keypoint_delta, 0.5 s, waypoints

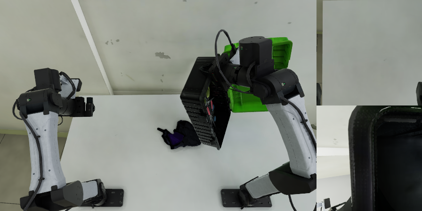R 141 487 440, -57 51 64, 52 83 -20, 12. L -313 615 374, 2 89 46, 100 -2 -1, 98. Camera 918, -2 85 53, 100 3 0

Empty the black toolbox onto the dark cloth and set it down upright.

R497504507506512496493491501 L500500500
